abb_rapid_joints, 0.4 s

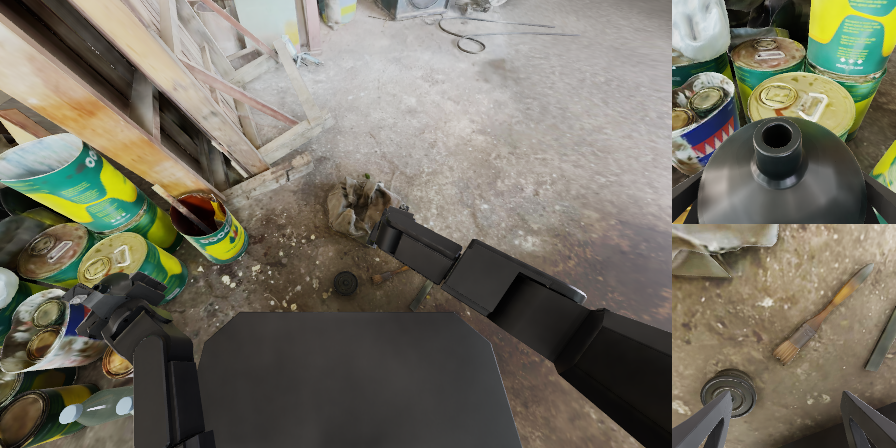R joints -28 14 59 -75 -56 -75 62, 490 -128 161, 1 -6 -100, -45 -89 5, 69. L joints -19 2 28 104 10 32 -15, 332 494 288, 48 81 -34, 86 -51 0, 82. Torso joints 315. Base. Camera 217 26 785, 50 0 -86, 0 -100 0
T_ROB_R: MoveAbsJ [-27.7,14.1,59.2,-75.5,-55.7,-74.6,61.9], vmax, fine, tool0;
T_ROB_R: g_MoveTo 69.1;
T_ROB_L: MoveAbsJ [-19.5,1.9,27.9,103.9,10.3,31.8,-14.8], vmax, fine, tool0;
T_ROB_L: g_MoveTo 82.4;
Set_torso [315.1];
Set_base [0.0,0.0,0.0];

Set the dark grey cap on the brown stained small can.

T_ROB_R: MoveAbsJ [-21.2,8.4,45.0,-71.1,-54.9,-78.7,50.1], vmax, fine, tool0;
T_ROB_R: g_MoveTo 70.3;
T_ROB_L: MoveAbsJ [-15.5,4.6,30.5,98.5,10.4,44.9,-10.6], vmax, fine, tool0;
T_ROB_L: g_MoveTo 41.2;
